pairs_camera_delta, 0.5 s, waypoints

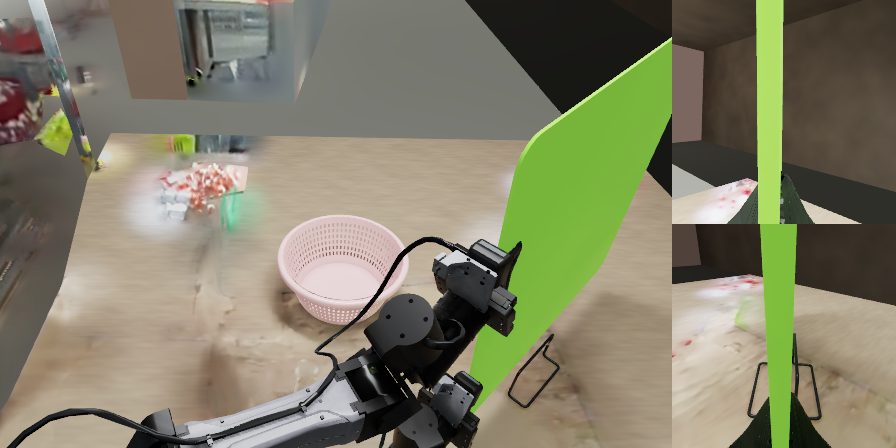R 231 274 819, 72 -42 55, 69 46 -56, 4. L 218 32 601, 67 -70 24, 69 47 -55, 4. Camera 906, 4 -77 -64

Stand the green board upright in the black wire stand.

R: position x=+0 y=+4 z=+3 rotation rx=-0.1 ry=+0.0 rz=+0.0 grip=-4 | L: position x=+2 y=+6 z=+2 rotation rx=+0.6 ry=+0.6 rz=-0.1 grip=-4
